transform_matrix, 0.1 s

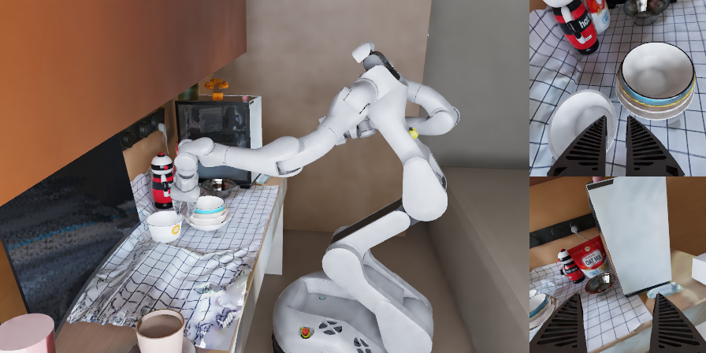R 342 -253 229, 93 3 -37, -8 -96 -28, 119. L 618 306 105, 31 -43 -85, -93 -33 -17, 33. Base. Camera -195 1767 850, 30 -89 -34, -95 -32 0
right matrix: 0.365 -0.084 0.927 0.342 -0.293 -0.956 0.029 -0.253 0.884 -0.283 -0.373 0.229; gripper: 0.119
left matrix: 0.211 -0.927 0.309 0.618 -0.841 -0.333 -0.426 0.306 0.498 -0.170 -0.850 0.105; gripper: 0.033
base: 0.000 0.000 0.000

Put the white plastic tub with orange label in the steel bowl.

right matrix: 0.365 -0.084 0.927 0.343 -0.294 -0.956 0.029 -0.253 0.884 -0.283 -0.373 0.229
left matrix: 0.211 -0.929 0.305 0.620 -0.844 -0.330 -0.423 0.304 0.493 -0.168 -0.853 0.081; gripper: 0.034
